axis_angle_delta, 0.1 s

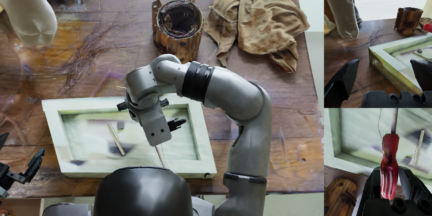R 239 22 125, 4 2 -100, -42 91 0, 26. L 166 272 136, 89 -37 -27, -38 -93 4, 81. Camera -3 -7 857, 33 -2 -94, 1 -100 2

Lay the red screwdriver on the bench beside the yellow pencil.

right position: 0.1 -0.2 0.1; rotation: -0.18 -0.02 0.98 0.2; gripper: 0.0
left position: 0.0 0.0 0.0
